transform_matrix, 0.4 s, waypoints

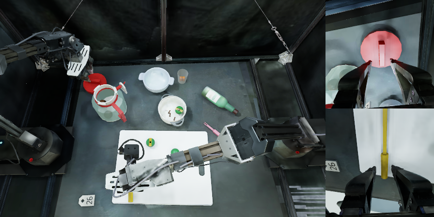R -150 131 50, -1 19 -98, 4 -98 -19, 28. L 304 323 75, 0 0 -100, 99 -17 0, 34. Camera -223 11 811, 44 0 -90, -3 -100 -1
right matrix: 0.999 0.036 -0.007 -0.150 0.037 -0.982 0.187 0.131 0.000 -0.187 -0.982 0.050; gripper: 0.028
left matrix: 0.168 0.986 -0.001 0.304 0.986 -0.168 0.003 0.323 0.003 -0.002 -1.000 0.075; gripper: 0.034

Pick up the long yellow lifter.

right matrix: 0.999 0.038 -0.002 -0.149 0.037 -0.985 0.169 0.129 0.004 -0.169 -0.986 0.042; gripper: 0.027
left matrix: 0.169 0.986 -0.002 0.304 0.986 -0.169 0.004 0.323 0.004 -0.003 -1.000 0.075
